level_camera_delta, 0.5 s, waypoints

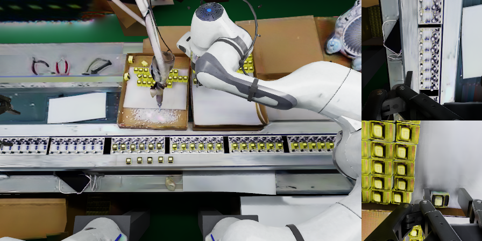R 69 737 399, 0 100 -1, 10 -1 -99, 42. L -486 561 147, 0 100 0, 0 0 100, 88. Camera 762, 0 96 29, 100 1 0

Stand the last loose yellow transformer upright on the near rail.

R498503503501501500500 L500500500500500500501
